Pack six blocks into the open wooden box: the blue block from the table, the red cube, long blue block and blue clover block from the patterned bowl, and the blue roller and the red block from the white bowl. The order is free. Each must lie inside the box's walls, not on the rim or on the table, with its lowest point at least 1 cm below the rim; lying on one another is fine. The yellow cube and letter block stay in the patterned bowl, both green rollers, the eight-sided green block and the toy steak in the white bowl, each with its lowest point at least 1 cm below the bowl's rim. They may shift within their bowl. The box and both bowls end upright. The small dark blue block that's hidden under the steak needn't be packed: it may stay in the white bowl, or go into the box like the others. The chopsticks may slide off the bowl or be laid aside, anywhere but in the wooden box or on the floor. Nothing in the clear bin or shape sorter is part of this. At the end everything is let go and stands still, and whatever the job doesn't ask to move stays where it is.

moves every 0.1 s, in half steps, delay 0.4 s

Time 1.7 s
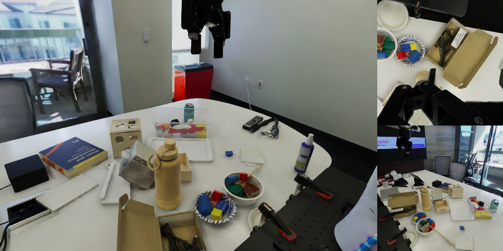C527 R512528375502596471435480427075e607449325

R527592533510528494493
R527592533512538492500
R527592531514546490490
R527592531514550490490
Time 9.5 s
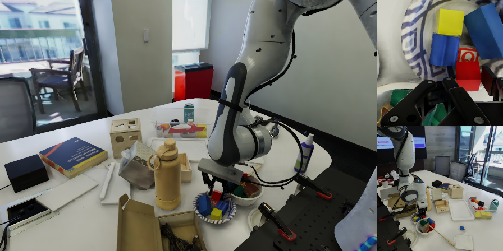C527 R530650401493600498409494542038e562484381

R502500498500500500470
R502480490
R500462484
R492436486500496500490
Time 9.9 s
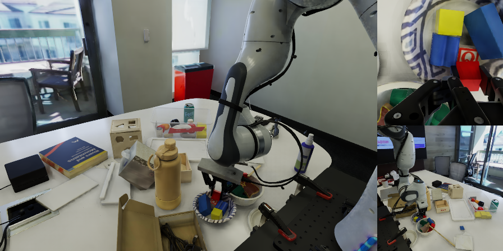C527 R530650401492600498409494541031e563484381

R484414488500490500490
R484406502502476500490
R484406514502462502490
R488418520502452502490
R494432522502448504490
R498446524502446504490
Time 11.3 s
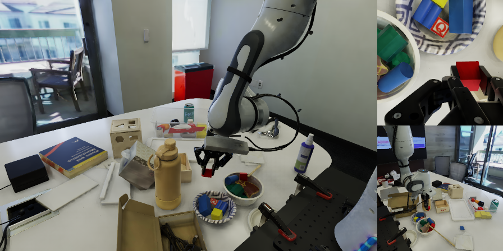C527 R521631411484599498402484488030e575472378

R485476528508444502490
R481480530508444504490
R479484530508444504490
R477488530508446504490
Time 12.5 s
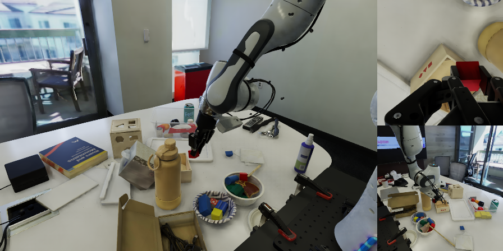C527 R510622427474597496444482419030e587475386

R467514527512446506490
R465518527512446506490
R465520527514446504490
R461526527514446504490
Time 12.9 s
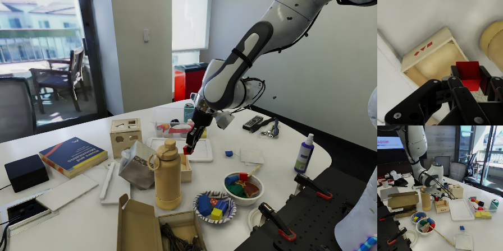C527 R504621433471595495471486405030e589480391

R459532527514446504490
R456538525512452504490
R460542523510460502490
R470536517506472500490
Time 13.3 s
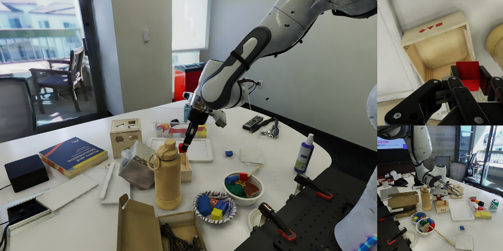C527 R499623437468595495493492401030e590485395

R476536510504480498490
R480534506504486496490
R482532504504488496490
R486532500504490494490
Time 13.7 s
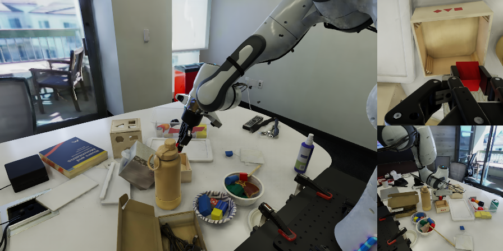C527 R494627441465594494512498401030e590492399

R492532498502492494490
R496532498502494492490
R500528498504494492490
R502528496504494492490
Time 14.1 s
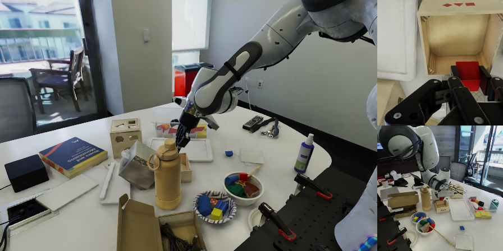C527 R491630443464593493516499401030e590497402

R502528496504494492490
R502524496504494492490
R502520498504494492490
R502518498506494492490
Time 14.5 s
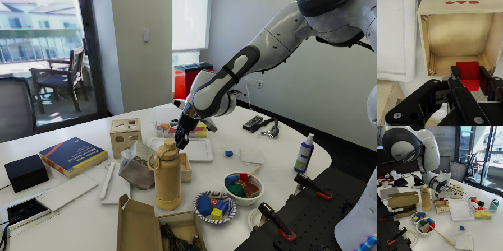C527 R491632443463593492517498401030e589499403

R502516498506494492490
R504514496506494492490
R502514496504494492490
R504514496504496492490
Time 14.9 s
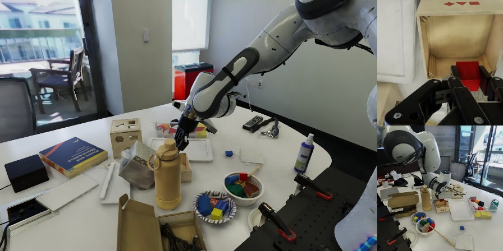C527 R490633443463593492517498401030e589500403

R504514496504496492490
R504514496504496492490
R504512496504496492490
R504512496504496492490
R502510496504496492490
R502508496504496492490
R504508498504498494490
R504508498504498494490
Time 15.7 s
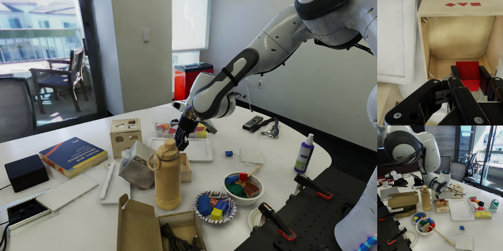C527 R490634443464593492518498402030e588501403

R506508498502498494490
R504506498502498494490
R504506498502498494490
R504506496502498494490
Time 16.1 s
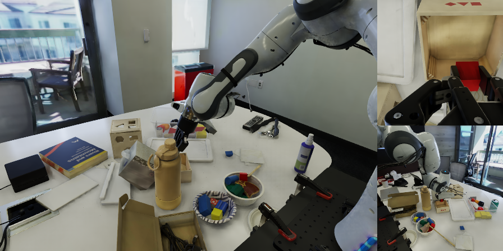C527 R490634443464593492518499402030e588501403

R504506496502498494490
R504506496502498494490
R504506496502498494490
R504506496502498494490
R504506496502498494490
R502504498
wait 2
R504498500
R504498500
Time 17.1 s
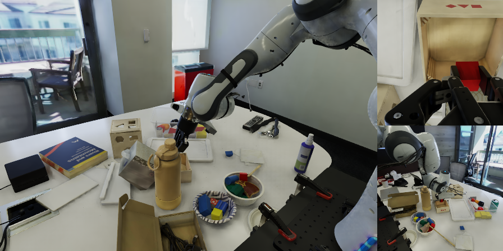C527 R490635442466594493520500402030e587501403

R504498500
hold
hold
R502506514512500502490
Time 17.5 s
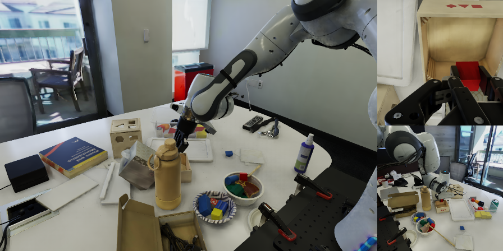C527 R490635443466594493520500402030e587501403

R501516530526500506490
R491534532530500509490
R482548522528498509490
R472562507518498508490
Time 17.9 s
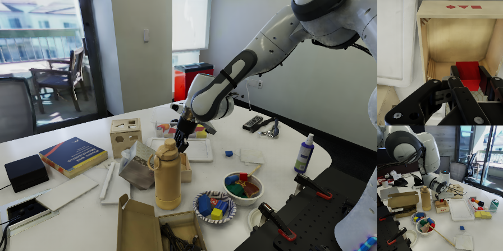C527 R491636443467594493520500402030e585501402

R464574499510500506490
R462574499504500506490
R464572501502500506490
R470558505502502508490
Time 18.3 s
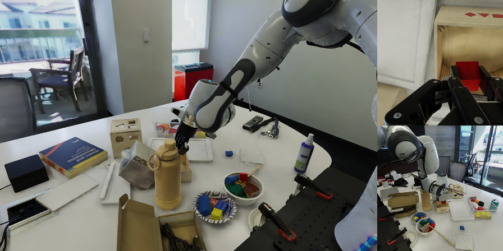C527 R490641447465593506521514403030e580504402

R476548508502502508490
R484532508502502506490
R488520506500502506490
R490512506500502506490
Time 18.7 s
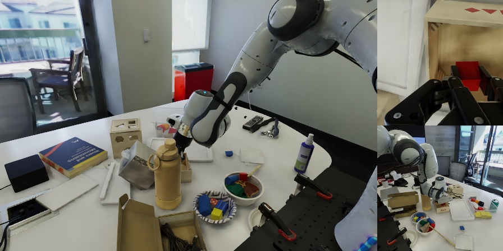C527 R486651446465593507522515404030e573510401

R492508504
R492508502500502506514
R494508500500502506507
R494506498500502506507
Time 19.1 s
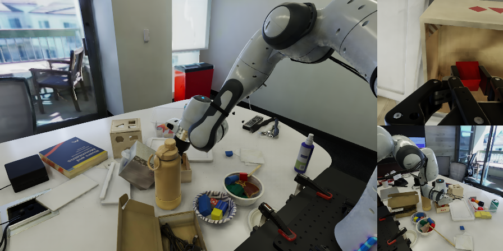C527 R485654446465593508521516404030e572514402

R494506498
R494506498
R494506498
R512478490
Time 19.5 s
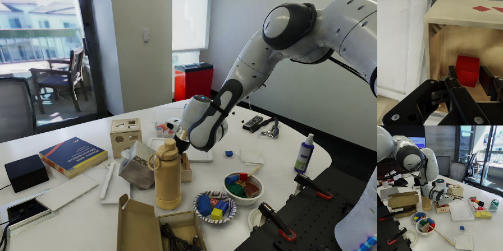C527 R485654447465593508521516404037e572514402

R530452481
R548422483
R562392487
R572380483496506498500
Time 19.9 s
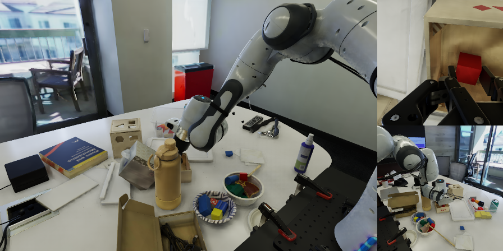C527 R484653447463593508520517404037e573513402

R577380473492512498500
R579404458486526496500
R577428447480536496500
R569448443476544496500
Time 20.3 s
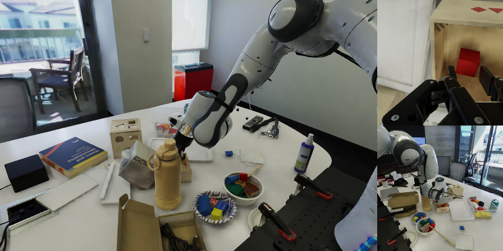C527 R488644448461592510518518403037e576506401

R559458445476548498500
R553462451476550498500
R551464457478552500500
R549466461480552500500
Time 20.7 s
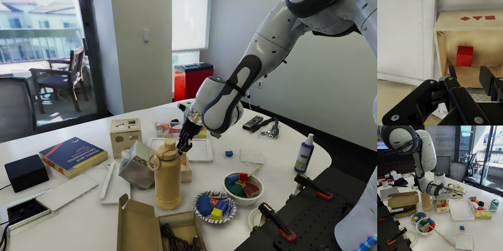C527 R496633446463592510503512401037e582494398

R549468461482554500500
R551470461482554498500
R551472463482554498500
R549472463482552498500
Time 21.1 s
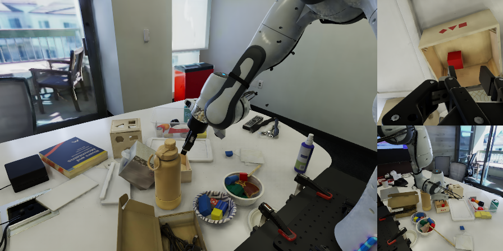C527 R501630442465593509478501403037e583487394

R549472463484552498500
R551474463484552498500
R551474463484554498500
R551474461484554500500
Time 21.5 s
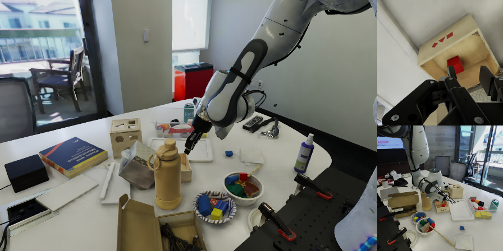C527 R506627438466594510453492412037e583482391

R551474463484554500500
R553476461484554498500
R551478461484554498500
R549478461486554498500
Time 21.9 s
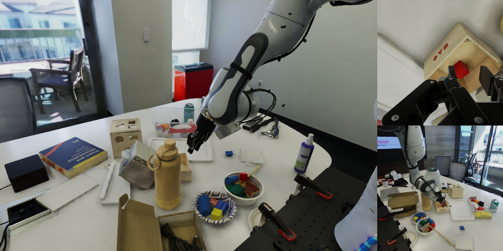C527 R510625435468594511431485429037e582478387

R549478461486552500500
R551478459486552500500
R553480461486554500500
R553480459486554500500
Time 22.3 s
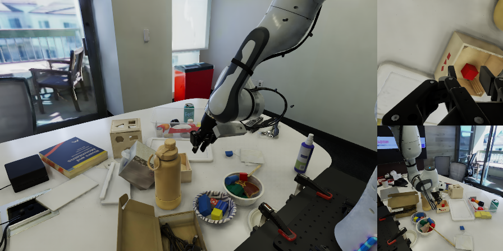C527 R514623432470595511415479451037e582474383

R551480457486554500500
R551480455486554500507
R551480453486554500507
R551482453486554500505
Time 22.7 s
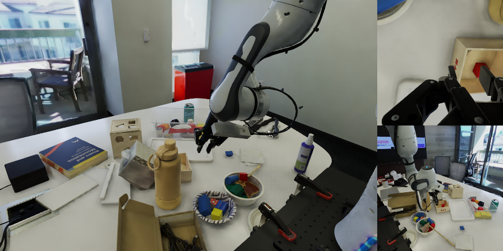C527 R519622429472595513406475477037e582471380

R551482453486554502500
R551484453486554502500
R553486455488554502500
R555488457488554502500
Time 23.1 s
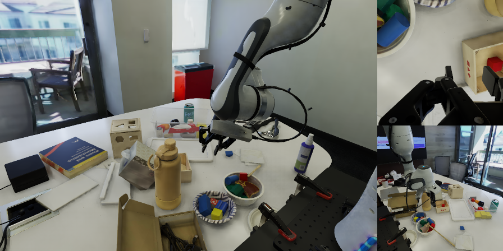C527 R524620426475596513404474505044e582468376

R557490457488554502500
R557494457488554502500
R559496459488554502500
R561504459488554502500
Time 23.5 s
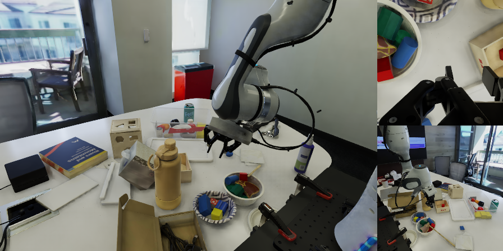C527 R529619422477596514409473533044e583466373

R563510459488554502500
R563522463488548502500
R557532467490542502500
R545532473492530502500
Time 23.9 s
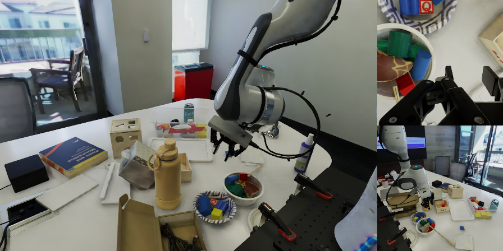C527 R534620418479596515422474557044e584465372

R536538477492520500500
R526538480494514500500
R522534482494512500500
R514526486496508500500
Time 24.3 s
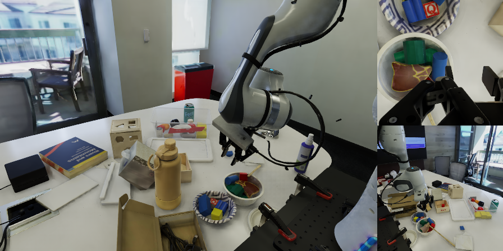C527 R541622416481597517437475573044e586466375

R510524488496506500500
R506522492
R506524492
R506520492
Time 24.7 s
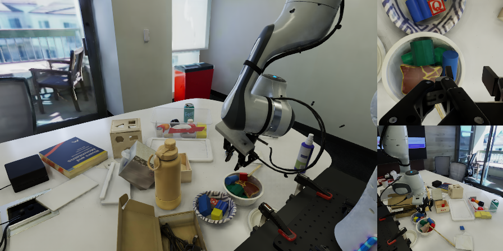C527 R544627415482597516441476577044e586469379

R508522492
R508522494
R508518494
R510514494
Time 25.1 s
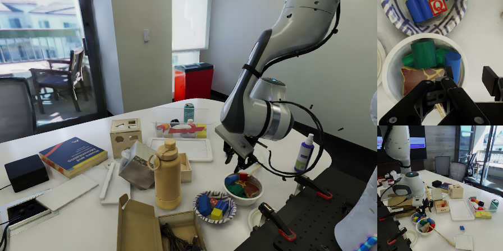C527 R543629415482597516442476578044e586471382

R512512494
R512508494
R512508494
R512508494
